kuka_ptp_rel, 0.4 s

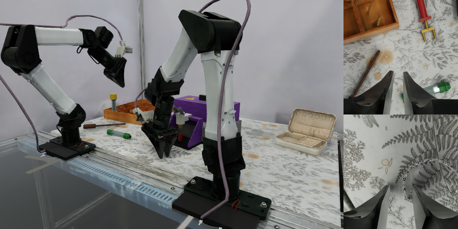R joints 64 97 53 -32 -5 -13, 119 -34 16, 4 26 -96, 98 -21 -2, 27. L joints 2 55 56 -44 15 11, 265 288 219, 73 -20 -65, -26 -97 0, 13. Camera -482 -471 350, 81 53 -26, 55 -84 -1

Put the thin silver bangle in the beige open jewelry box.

R: PTP_REL {A1 -0.11, A2 -0.13, A3 -0.19, A4 0.25, A5 -0.18, A6 -0.33}
R: GRIP(0.0)
L: GRIP(14.2)
